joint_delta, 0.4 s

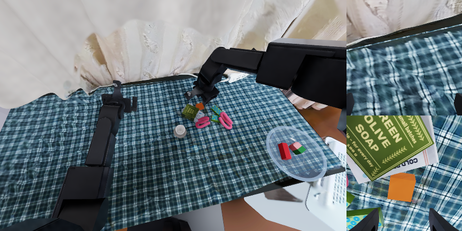R joints -68 19 94 -61 -24 66 36, 592 -120 69, 1 0 -100, 87 50 1, 49. L joints 6 -8 -1 87 0 -1 -35, 607 260 62, 84 6 -54, -2 -99 -14, 99. Torso joints 60. Base. Camera 216 24 573, 50 -1 -87, 0 -100 1

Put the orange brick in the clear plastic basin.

R528497487539459458539501
